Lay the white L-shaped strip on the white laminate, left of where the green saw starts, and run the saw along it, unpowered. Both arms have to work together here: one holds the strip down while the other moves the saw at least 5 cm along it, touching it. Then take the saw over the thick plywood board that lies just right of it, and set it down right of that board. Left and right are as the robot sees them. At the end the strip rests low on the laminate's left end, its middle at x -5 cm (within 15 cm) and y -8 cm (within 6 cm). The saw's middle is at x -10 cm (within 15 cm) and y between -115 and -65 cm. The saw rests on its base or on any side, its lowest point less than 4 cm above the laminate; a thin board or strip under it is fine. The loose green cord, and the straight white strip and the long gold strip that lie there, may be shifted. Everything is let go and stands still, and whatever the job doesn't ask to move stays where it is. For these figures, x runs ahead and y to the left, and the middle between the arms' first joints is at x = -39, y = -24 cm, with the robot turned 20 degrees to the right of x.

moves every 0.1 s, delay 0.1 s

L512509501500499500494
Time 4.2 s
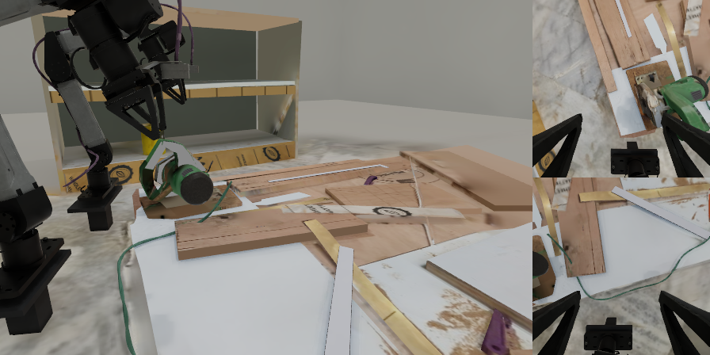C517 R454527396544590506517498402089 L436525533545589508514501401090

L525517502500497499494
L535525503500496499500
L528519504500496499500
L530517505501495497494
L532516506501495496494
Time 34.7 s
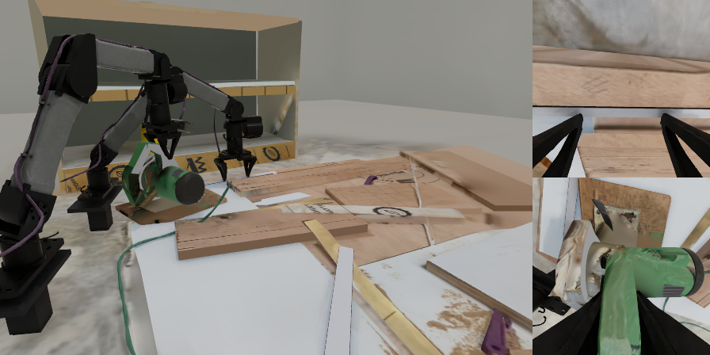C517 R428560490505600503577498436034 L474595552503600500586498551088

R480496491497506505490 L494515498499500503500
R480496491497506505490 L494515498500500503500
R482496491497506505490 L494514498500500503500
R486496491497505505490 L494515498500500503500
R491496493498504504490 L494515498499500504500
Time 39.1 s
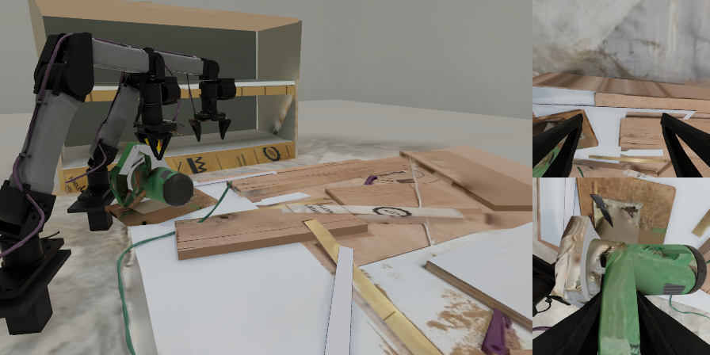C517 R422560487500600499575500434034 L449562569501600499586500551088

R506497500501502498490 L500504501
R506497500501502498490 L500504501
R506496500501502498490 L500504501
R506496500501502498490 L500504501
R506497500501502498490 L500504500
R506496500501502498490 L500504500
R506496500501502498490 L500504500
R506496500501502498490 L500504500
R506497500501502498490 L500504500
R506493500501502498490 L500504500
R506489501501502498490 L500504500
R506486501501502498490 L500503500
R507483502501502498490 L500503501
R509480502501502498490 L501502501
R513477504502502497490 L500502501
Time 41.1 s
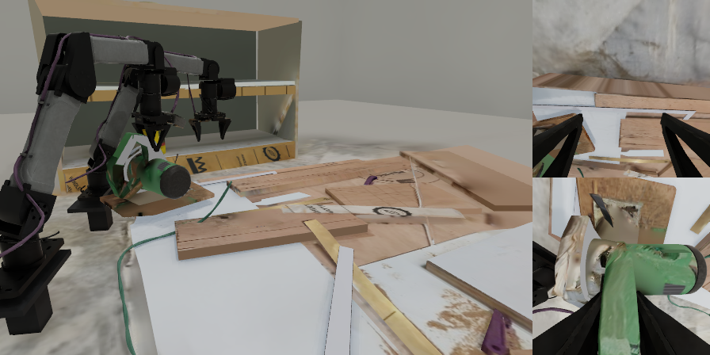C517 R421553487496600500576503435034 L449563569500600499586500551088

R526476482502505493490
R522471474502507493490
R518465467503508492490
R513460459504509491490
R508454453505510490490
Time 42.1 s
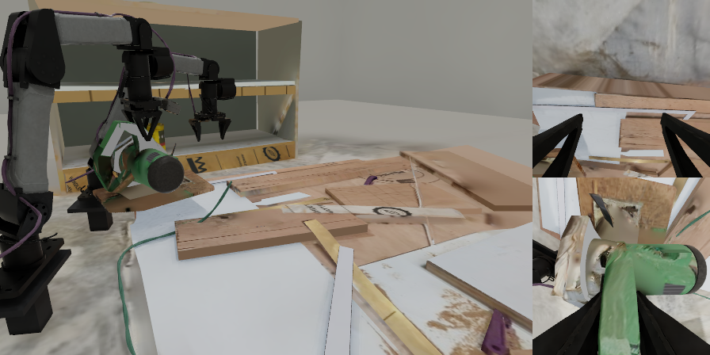C517 R421542468500600503568502427034 L449563569500600499586500551088

R505475464504515489490
R510478466504514489490
R515480466504513489490
R526484464504510489490
R535489462502508490490
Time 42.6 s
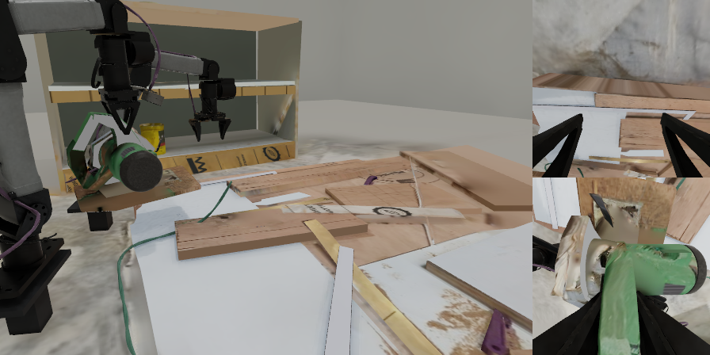C517 R416535453502600505560503420034 L449563569500600499586500551088

R535493473501505491490
R537495473499502491490
R537496472499500492490
R533495473500499493490
R534494468500499493490
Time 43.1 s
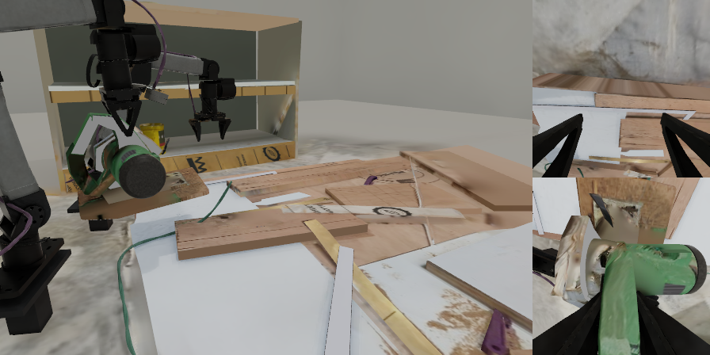C517 R423535439504600507555503416034 L449563569500600499586500551088

R536493465500498492490
R536494465500497493490
R537495462499497493490
R537496462498496494490
R535496464499496495490
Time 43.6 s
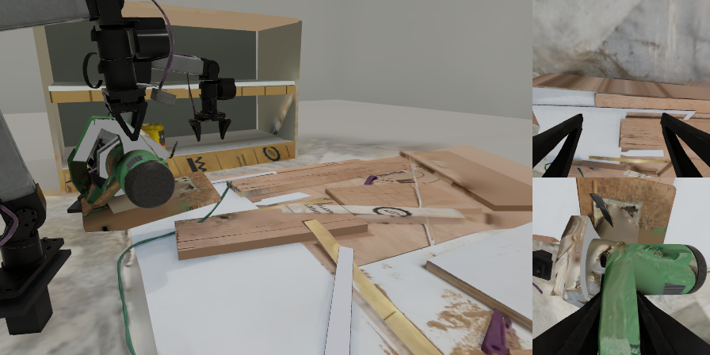C517 R431534425506599508554504416034 L449563569500600499586500551088

R535496464499496495490
R536497463499496496490
R537497465499496496490
R541499466499496497490
R546501467499496498490
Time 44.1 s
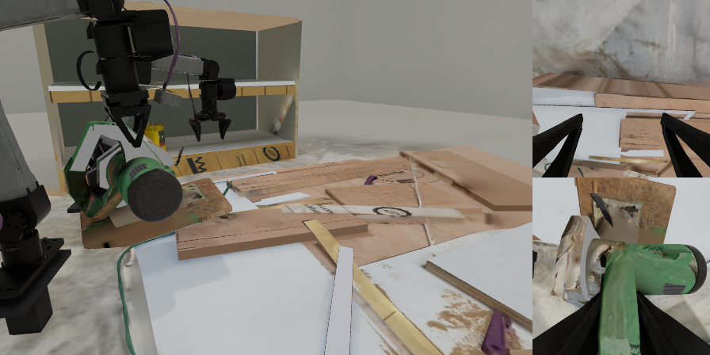C517 R438534409507599507555502416034 L449563569500600499586500551088

R549500469500497497490
R553499469500498496490
R555499468500499494490
R555499469500500494490
R557502468499501494490
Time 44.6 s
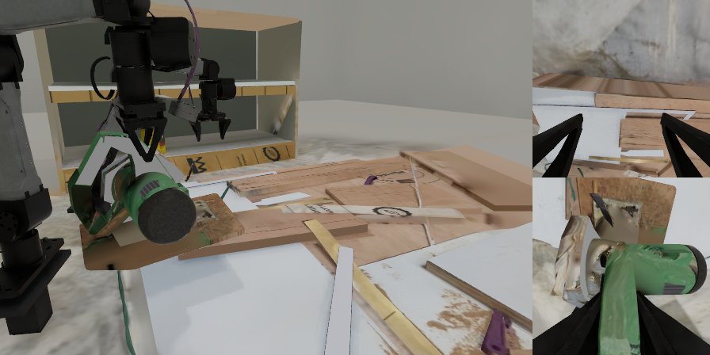C517 R447538397501600506556505417034 L449563569500600499586500551088

R558504466499502494490
R557504466498503493490
R557505463498503493490
R556504461497504493490
R550502465497503493490
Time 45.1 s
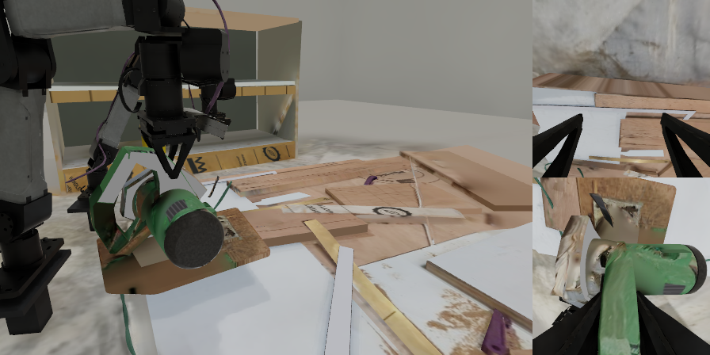C517 R460543388498600507555507417034 L449563569500600499586500551088

R547502463497504493490
R542501464496504494490
R531498470497504495490
R526500472497503496490
R520501475497503498490
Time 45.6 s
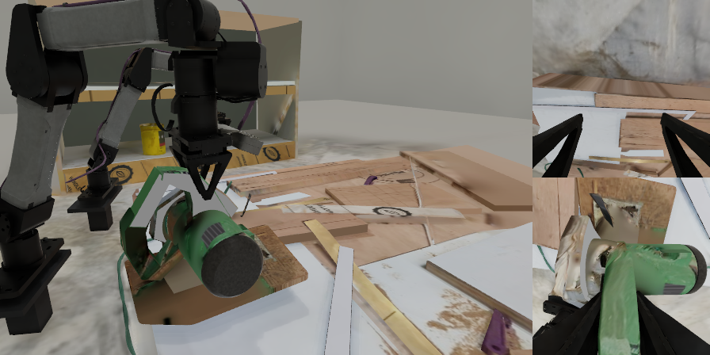C517 R475548378501600505553504415034 L449563569500600499586500551088

R517500478498503499490
R513501481498503499490
R510500483498503499490
R507498485498503499490
R506497486498503499490
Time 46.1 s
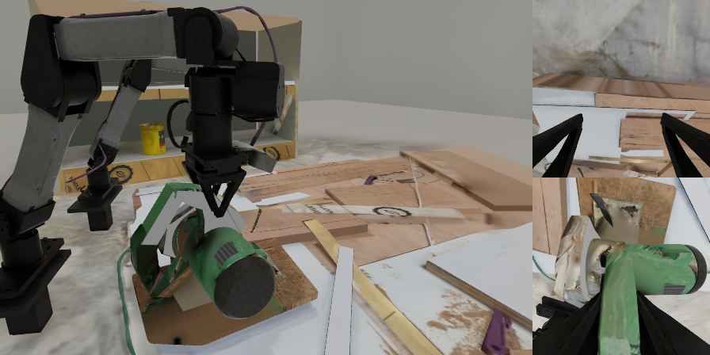C517 R479553375497600506553506415034 L449563569500600499586500551088

R506494486498503498490
R506495486497503499490
R506495486498503499490
R506497486498503499490
R505495486498503499490
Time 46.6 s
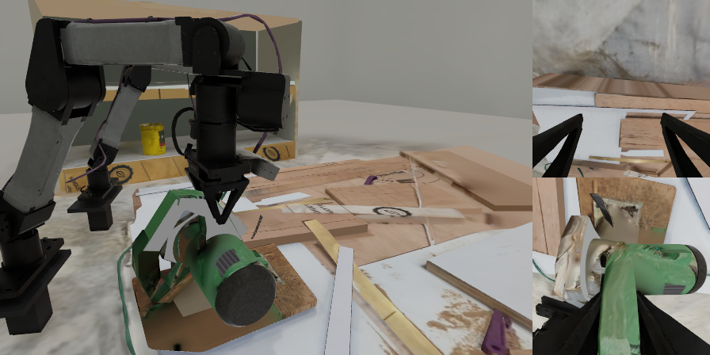C517 R480556375495600506553508416034 L449563569500600499586500551088

R503492487497503499490
R502490487497504499490
R500488487497504499490
R500488487498504499490
R499488488498504499490
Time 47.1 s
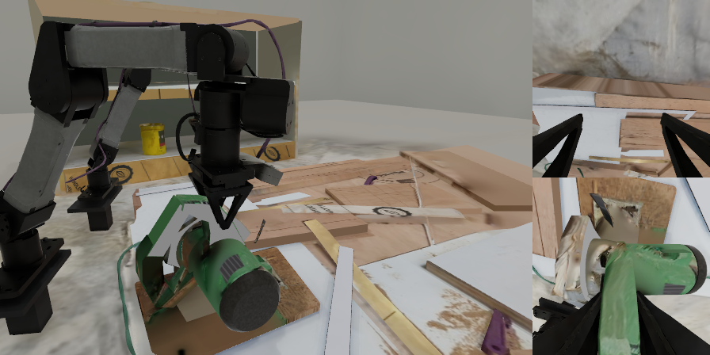C517 R481558375495600506553508416034 L449563569500600499586500551088

R499488488498504499490
R500488488498504499490
R500488488498504499490
R499488488498504499490
R499488488498504499490
R500488488498504499490
R500488488498504499490
R499488488498504499490
R499492488498504499490
R499496488498504500490
R500500488498504500490
R500503488498503501490
R500506488498504501490
R500508488498504501490
R500508488498504501527
R500508488498503501527
R500509487497504501524
R506526485498503504500
R508548485500504511500
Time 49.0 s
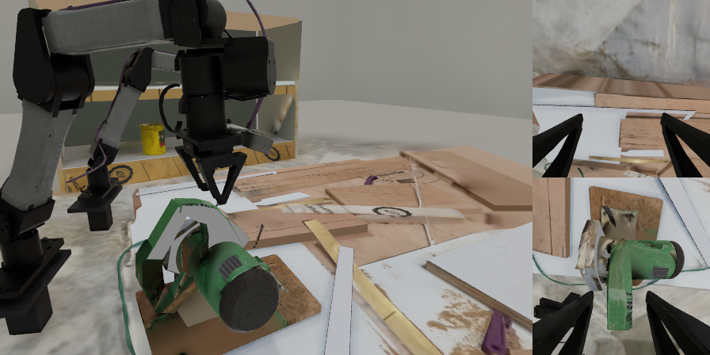C517 R478546376505600504554500416059 L449563569500600499586500551088

R511559485501504513500
R511558486501503513500
R512551488501503510500
R514538492501502506500
R513515495501501499500
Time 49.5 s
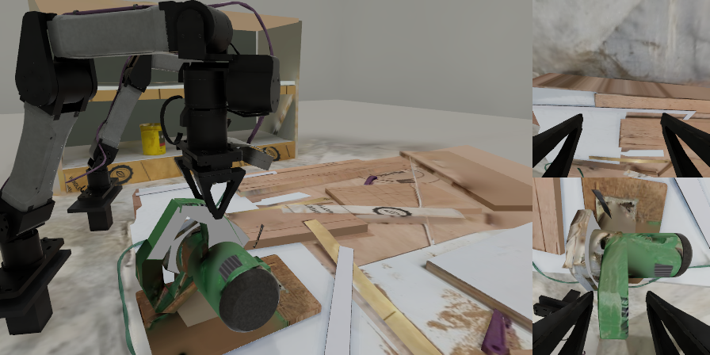C517 R478552373498600503552504414059 L449563569500600499586500551088

R512497497501501495500
R512485498503501491500
R512473499504500487500
R511463500507500483500
R511459501508500482500
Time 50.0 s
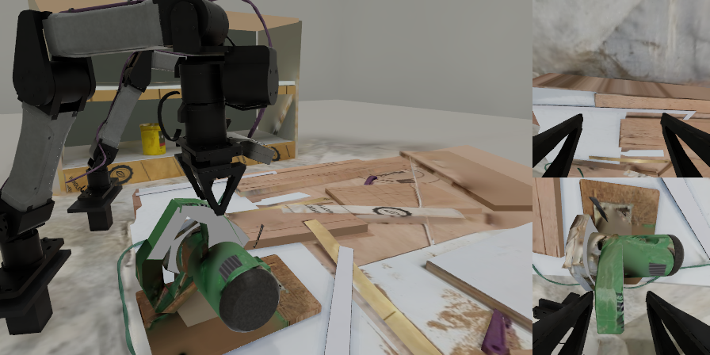C517 R479548372505600504550501414060 L449563569500600499586500551088

R510474503508499487500
R510491505506498493500
R510506506505497499500
R511510504504498500500
R512510503504498500500
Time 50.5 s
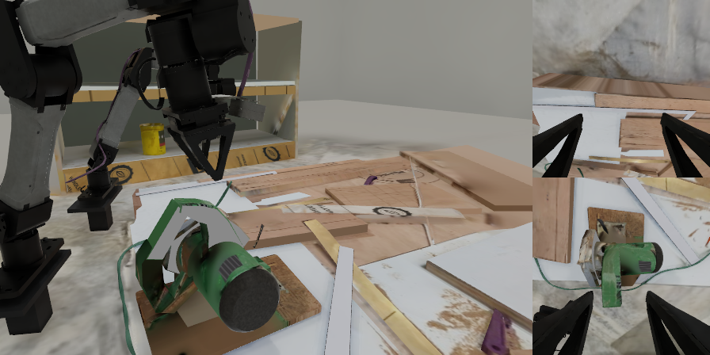C517 R478537371519598508549498413060 L449563569500600499586500551088

R512510503504498500500
R511510502503498500500
R509511500
R506510500
R505505499
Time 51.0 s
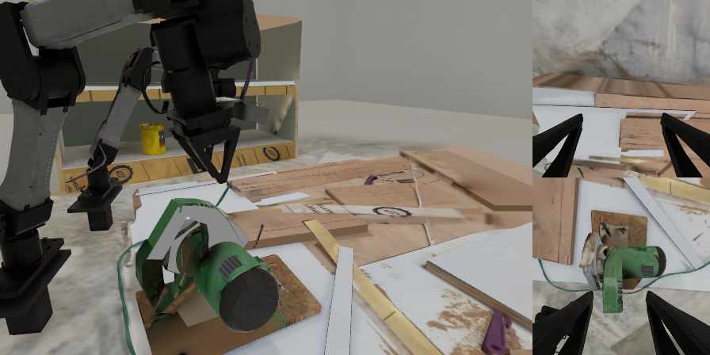C517 R480539372518598512551501414060 L449563569500600499586500551088

R503501499
R502499499
hold
hold
hold
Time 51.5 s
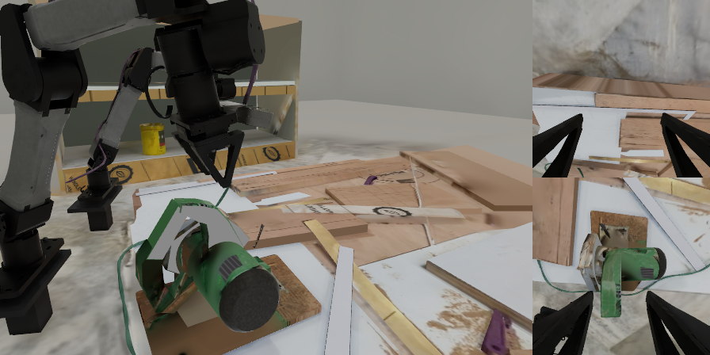C517 R481539372518598512551501414060 L449563569500600499586500551088

hold
hold
hold
hold
hold
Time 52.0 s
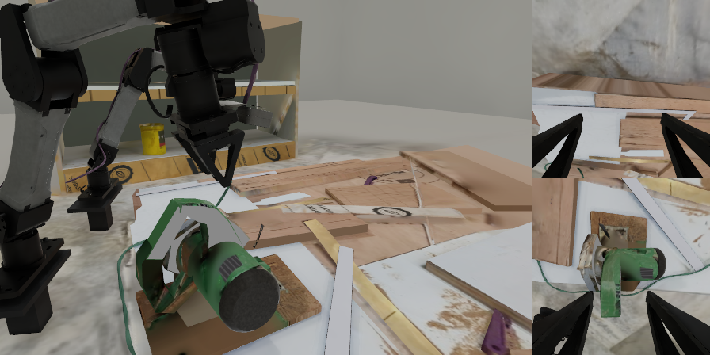C517 R481539372518598512551501414060 L449563569500600499586500551088

hold
hold
hold
hold
hold
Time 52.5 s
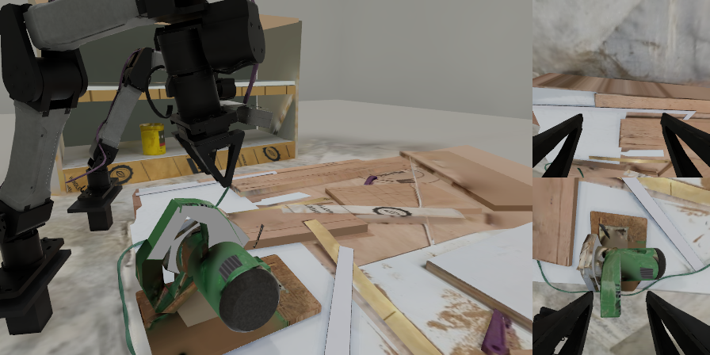C517 R481539372518598512551501414060 L449563569500600499586500551088

hold
hold
hold
hold
hold
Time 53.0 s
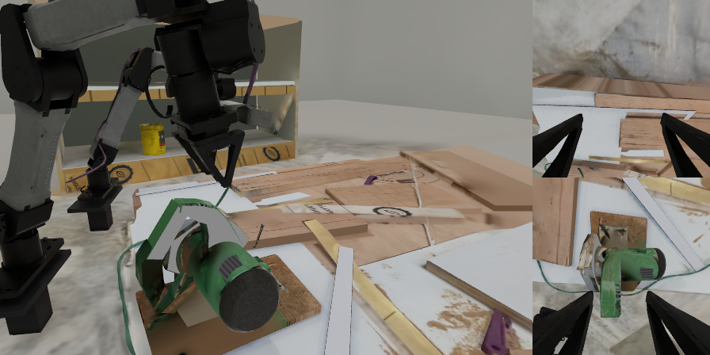C517 R481539372518598512551501414060 L449563569500600499586500551088

done
